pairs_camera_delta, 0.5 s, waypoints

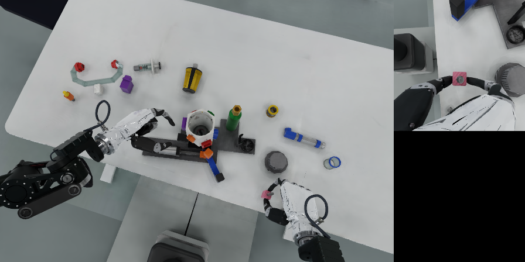R 178 163 684, -42 7 90, 38 -89 24, 18, tips -1 107 196, -2 159 204, -11 117 143, -31 122 144, -48 129 144. L -67 6 681, 87 25 42, 14 -95 27, 43, tips 26 96 198, 28 167 208, 31 119 145, 50 121 142, 66 128 140. Camera 760, -2 -27 -96

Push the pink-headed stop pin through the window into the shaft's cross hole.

R: position x=+21 y=-56 z=-25 rotation rx=+0.8 ry=-13.2 rz=+15.1 grip=-18 thumb thumb_x=+0 thumb_y=+0 thumb_z=+0 | L: position x=+0 y=+0 z=+0 rotation rx=+0.0 ry=+0.0 rz=+0.0 grip=+5 thumb thumb_x=+0 thumb_y=+1 thumb_z=+0 index index_x=+0 index_y=-1 index_z=+0 ring ring_x=+0 ring_y=+0 ring_z=+0
